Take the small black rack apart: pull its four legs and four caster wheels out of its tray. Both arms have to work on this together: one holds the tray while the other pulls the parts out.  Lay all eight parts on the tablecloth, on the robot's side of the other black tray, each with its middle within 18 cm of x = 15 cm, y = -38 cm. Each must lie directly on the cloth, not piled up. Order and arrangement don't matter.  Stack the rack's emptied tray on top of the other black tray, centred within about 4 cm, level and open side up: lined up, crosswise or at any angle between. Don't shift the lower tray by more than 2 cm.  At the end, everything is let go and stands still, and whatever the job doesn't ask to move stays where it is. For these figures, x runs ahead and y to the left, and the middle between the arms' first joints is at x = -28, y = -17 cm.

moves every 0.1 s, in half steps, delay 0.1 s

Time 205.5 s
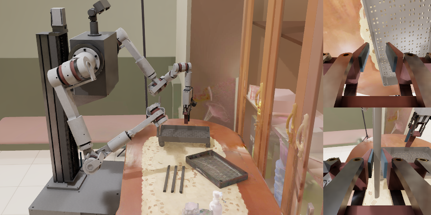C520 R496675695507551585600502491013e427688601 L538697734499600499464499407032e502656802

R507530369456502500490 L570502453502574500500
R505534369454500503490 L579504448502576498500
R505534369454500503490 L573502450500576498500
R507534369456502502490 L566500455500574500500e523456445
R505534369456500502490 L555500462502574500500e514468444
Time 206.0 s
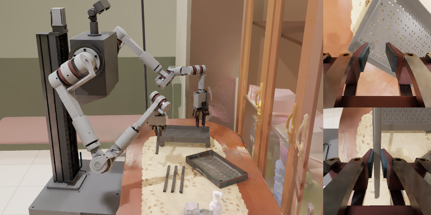C520 R496684659505583556600501491013e441679581 L557698721499600500410499457032e513641794

R503534369456500502490 L543500464500574500500
R503544373456500502490 L532500475500556500500
R502552377454500505490 L524498483500538498500
R500572403458502504490 L513498491500518500500e494506477
R501588434466500503490 Le488518481
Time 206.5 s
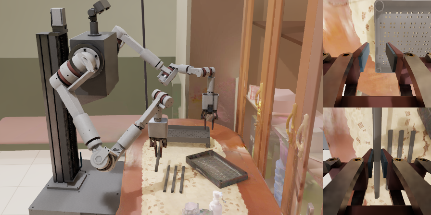C520 R497697625502599516599500490013e445671566 L567698714500600500400500509032e516633784

R496588460476498504490 L495502494
R496574484486500501490
R497552494494500501490
R496534500
R498520500500500500514
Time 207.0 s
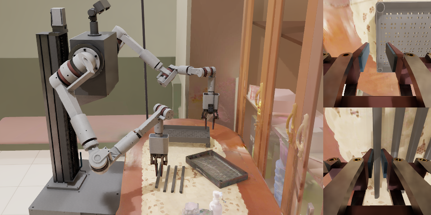C520 R497716618501600501600499490013e440672563 L567698714500600500400500510032e515634782

R498510498500500500514 Le493512495
R500502500500500500512 Le493512495
hold
hold
hold
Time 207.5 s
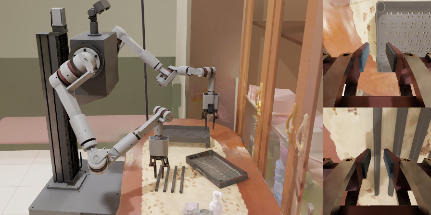C520 R497718618501600501599499490025e439672563 L567698714500600500400500510032e514636781

L500516502
L502530502
L500542504
L501548506
L499538506
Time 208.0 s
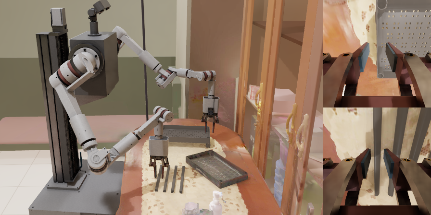C520 R497718618501600501599499490025e439672563 L567705714500600499400500510032e513638781

L498526504
L500516502500498500468
L500510500500498500468e491512495
L500504500500500500481e493510495
hold
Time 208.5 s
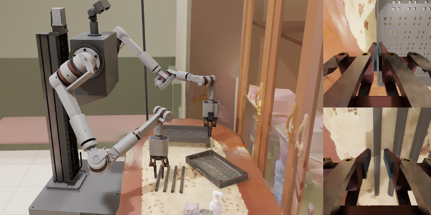C520 R497718618501600501599499490025e439672563 L567710715500600500400500509002e512641781

hold
hold
R500486498 L500484500
R500470500 L500468500
R505450506504500498523 L502444498494500499498
R507434507510500497523 L502426498488500499498
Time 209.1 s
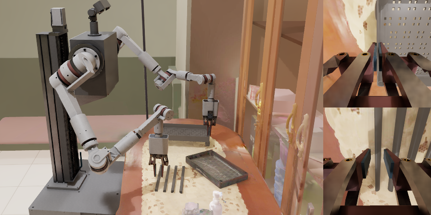C520 R497714617500600501599500490029e440671563 L566706714499600499400499510003e511641782

R519430524517498492515 L493422489462500504498
R528432539523498490500 L484420478440500506498
R540448560527498489500 L467440469430498507498
R552464573529498489500 L454462458428498507498
R555476587529496491500 L434480440427498509498
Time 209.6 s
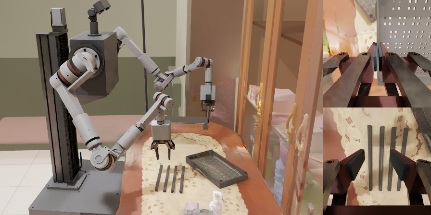C520 R504698628508598520599494491047e445671566 L561686707495588453401501511003e505651796

R557484591527496491500 L421500432429498509498
R560486596527498491500 L421502432427500509498
R558486593527498491500 L424508439429500513498e371590497
R551486587529496489500 L436504448429498513498e380572482
R546488576527496489500 L447506457429498511498
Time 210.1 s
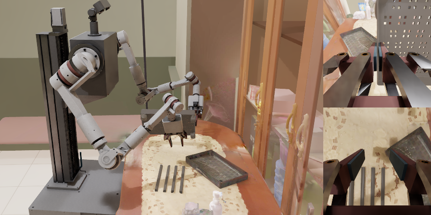C520 R520693653516587546599486491047e449674577 L542683689490536407401502511003e477677801

R539490564527498491500 L464502465445498510498
R531492553527498491500 L474506477467500509498
R522496538518498494500 L489498487484500506498
R515498527510500499500
R508498515506500499500
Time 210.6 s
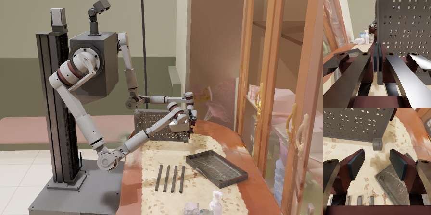C520 R529691667521574564598481490047e446678584 L535684682490501401401500510002e461684793

hold
hold
hold
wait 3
R503510508500500498500
R504520518500500496500
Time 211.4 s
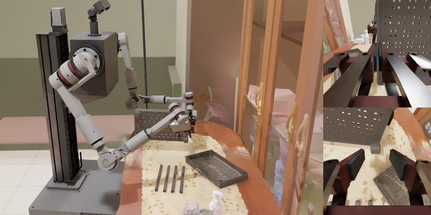C520 R530690669521573565598480490047e446679585 L535684682490501401401500510002e461684793

R503530528502500496500
R503536532
R501532528
R500524522
R499514514500500500460
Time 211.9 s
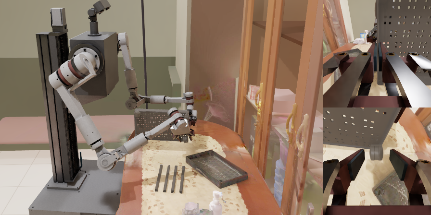C520 R531698676523572566597478489047e443681589 L535684682490501401401500510002e461684793

R501508506500500500460
R500504502500500500464
R500502502500500500475
R500500500500500500475
R498500500500500500475
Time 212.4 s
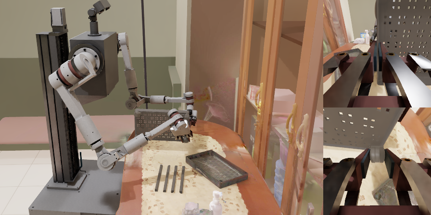C520 R532699677524571566597478489026e443681589 L535684682490501400400499510002e461684793

R497500490
R498500476
R497502470
R497502466
R498502478
R501500494
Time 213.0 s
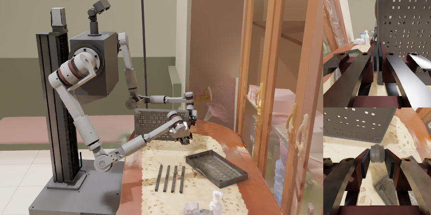C520 R531699671523572566597478489026e441681586 L535683682490500401401500510002e461684792

hold
hold
R492502481500500504490
R484502461499500510490
R459506448499500514490
R430508443502500516490
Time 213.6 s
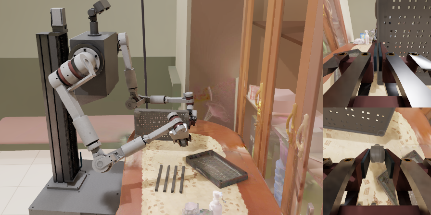C520 R527700666519573566598483490026e439681583 L535683682490500401401500510002e461684792

R430526445502500518490
R443538453500500518490
R465554471499500514490
R485566487501502512490
R491554495501500508490
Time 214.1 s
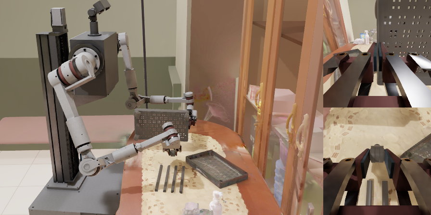C520 R514709654509574567599498490026e430681576 L535683682490500401401500510002e461684793

R496536498
R498520500500500500516
R498508500500500500516
R500504500500500500514
hold
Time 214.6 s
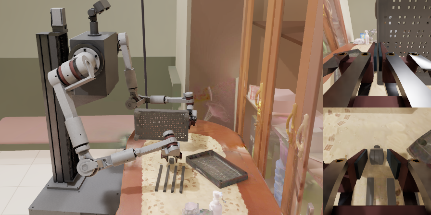C520 R513716654507574567600499490038e427682577 L535683682490500401401500510002e461684793

hold
hold
R498482500
R498464502
R504438504500500500508
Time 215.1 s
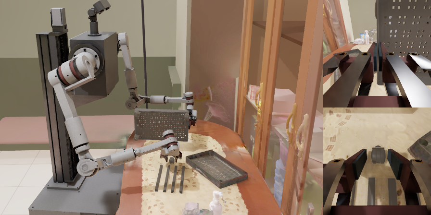C520 R512714654507574567600500490040e429681577 L535683682490500401401500510002e461684793

R508418503500500500508
R521398512500500498506
R530386519
R543384528
R552388535
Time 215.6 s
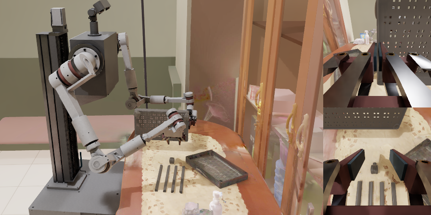C520 R517690657506575566599501490047e443677578 L535683682490500401401500510002e461684793

R552396539502500496500
R550402537
R541418530
R533432527
R524450520
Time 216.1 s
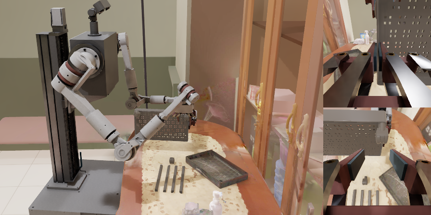C520 R528664666508574567599499490047e466667586 L535683682490500401401500510002e461684793

R518464514500500498500
R511482507
R502496502e503500512
Re499504510
hold
